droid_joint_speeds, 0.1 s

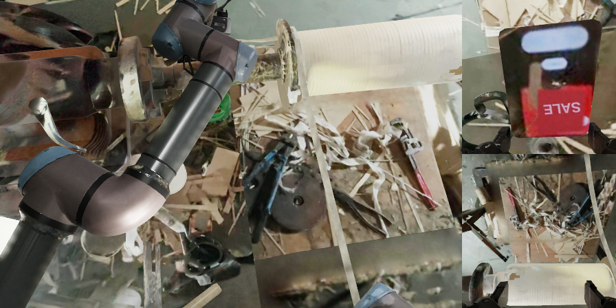R joints 44 -128 110 -94 -70 -41, 372 -463 442, 50 -1 -87, 2 100 0, 88. L joints 55 -14 14 -89 -78 -118, 846 36 21, 11 18 -98, -99 13 -9, 88. Camera 123 -5 1153, 34 -4 -94, -11 -99 0

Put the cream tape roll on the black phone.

[0.00, 0.00, 0.00, 0.00, 0.00, 0.00, 0.00, 0.01, -0.03, 0.00, 0.01, 0.00, 0.04, 0.00]
